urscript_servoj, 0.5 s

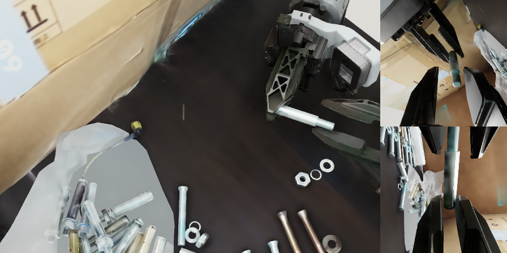R joints 6 -21 0 -13 -65 -25 -7, 271 -131 101, 90 44 -1, 8 -13 99, 10. L joints -45 44 -67 -17 84 2 -2, 243 -83 110, 39 -91 -16, 53 36 -77, 25. Camera 503 12 562, -29 -35 -89, -77 64 0
servoj([0.1131, -0.3701, -0.0041, -0.2321, -1.1258, -0.4309, -0.1209]) # right
rq_move(223) # right
servoj([-0.7936, 0.7635, -1.1609, -0.2916, 1.4601, 0.0282, -0.0363]) # left
rq_move(176) # left

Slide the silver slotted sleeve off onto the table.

rq_move(255) # right
servoj([-0.8202, 0.7157, -1.1620, -0.2382, 1.4607, 0.0269, -0.0517]) # left
